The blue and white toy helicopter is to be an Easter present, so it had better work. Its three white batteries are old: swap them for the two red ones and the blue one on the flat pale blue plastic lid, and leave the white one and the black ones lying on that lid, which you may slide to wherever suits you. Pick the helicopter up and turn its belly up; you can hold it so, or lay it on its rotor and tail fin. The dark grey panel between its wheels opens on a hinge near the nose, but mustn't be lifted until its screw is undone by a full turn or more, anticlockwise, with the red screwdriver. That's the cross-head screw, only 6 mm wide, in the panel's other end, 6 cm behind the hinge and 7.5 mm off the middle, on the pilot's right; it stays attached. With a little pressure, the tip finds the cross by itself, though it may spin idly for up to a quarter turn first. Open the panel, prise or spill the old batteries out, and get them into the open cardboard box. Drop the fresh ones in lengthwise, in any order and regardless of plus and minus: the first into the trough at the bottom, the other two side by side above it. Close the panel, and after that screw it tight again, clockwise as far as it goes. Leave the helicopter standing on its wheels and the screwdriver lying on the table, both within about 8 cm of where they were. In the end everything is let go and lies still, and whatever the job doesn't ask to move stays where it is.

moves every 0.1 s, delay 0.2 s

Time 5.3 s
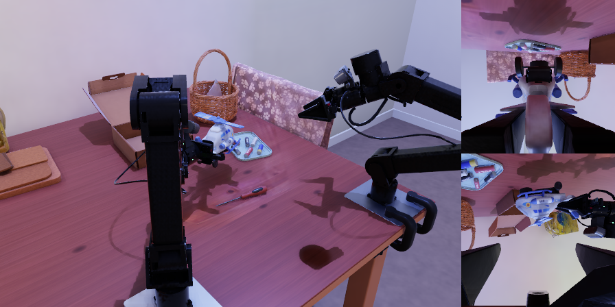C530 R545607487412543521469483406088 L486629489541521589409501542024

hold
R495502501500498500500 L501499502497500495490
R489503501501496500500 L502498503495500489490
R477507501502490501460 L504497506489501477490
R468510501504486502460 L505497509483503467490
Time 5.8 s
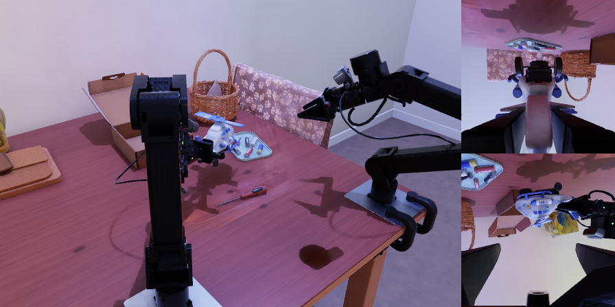C530 R545608487412543520470483406088 L486629490542521588409505542024

R461517498505481503471 L506495510476504457490
R458521495506478504490 L506494510470504451490
R460526490507476505500 L506494509465505450490
R464529487508475507500 L505493508463506450490
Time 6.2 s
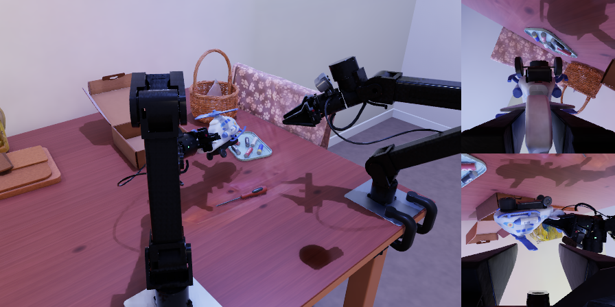C530 R531616488410543502490484402046 L488626494555517582427558537024

R471532481507475508500 L503494505460506452490
R477534477507474509500 L501494504458507453490
R486534475507476510500 L499494503456508455490
R492534474506477511500 L498494502454508457490
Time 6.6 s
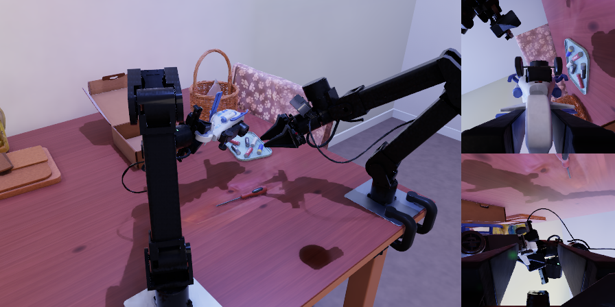C530 R521629483410540480517489402046 L489622497568514572471595508024

R497528477505482509500 L497494500457508463490
R500522481504486508500 L497495499461508469490
R501515489503492506500 L498499498470506478490
R501510494502496504500 L499501498477505484490
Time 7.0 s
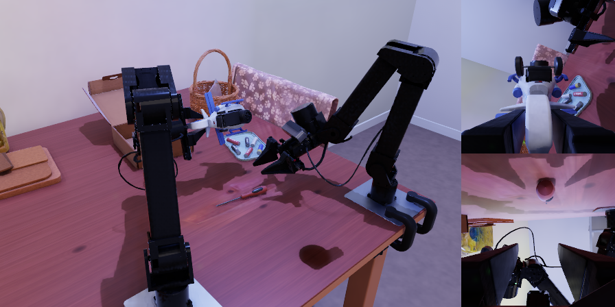C530 R518645474415533459542496409046 L487618499581509558522587455024

R501503497501498502500 L500503498487503491490
R501501497 L500503499493501496490
R501501497 L500503499
R501502497 L501504499
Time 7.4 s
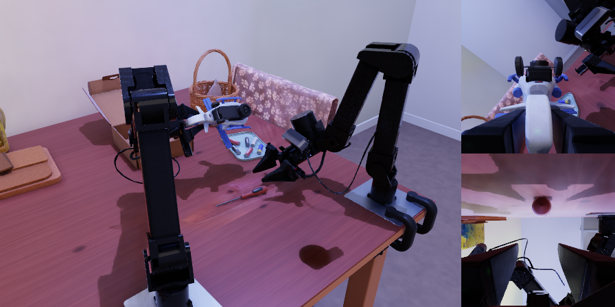C530 R518647473415531458544499410046 L487617498584508553531574440024

R501502497 L501503499
R501501497 L501503499
R501501498 L501503500
R501501498 L500502500
